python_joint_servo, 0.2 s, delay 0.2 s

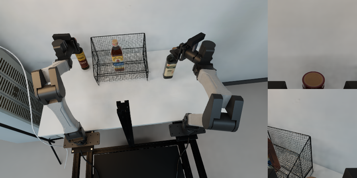R joints -12 72 46 16 -43 -2, 389 -264 275, 84 52 -12, 52 -85 -8, 32. L joints 7 114 75 30 14 0, 584 330 198, 98 -13 -16, -12 -99 5, 26. Camera -178 1 893, 49 -3 -87, -10 -100 -2
right.servo_j([-0.206, 1.249, 0.802, 0.285, -0.756, -0.036])
right.gripper.move(0.032)
left.servo_j([0.120, 1.984, 1.307, 0.515, 0.251, -0.006])
left.gripper.move(0.026)

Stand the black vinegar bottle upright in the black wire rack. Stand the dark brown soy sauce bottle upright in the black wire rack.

right.servo_j([-0.209, 1.195, 0.845, 0.264, -0.768, -0.037])
right.gripper.move(0.000)
left.servo_j([0.120, 1.936, 1.328, 0.480, 0.254, -0.006])
left.gripper.move(0.000)
